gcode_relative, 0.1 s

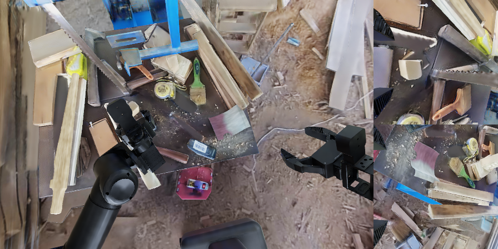R 440 -204 154, 64 30 -71, 42 -91 0, 94. L 623 254 93, 62 23 -75, 35 -94 1, 70. Camera 391 121 755, 26 -6 -96, -22 -98 0

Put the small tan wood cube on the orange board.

T1 G91 G1 X0.0 Y0.0 Z0.0 A0.0 B0.0 C0.0 S94.4
T2 G91 G1 X14.4 Y0.3 Z-1.0 A0.4 B-1.1 C0.4 S69.9
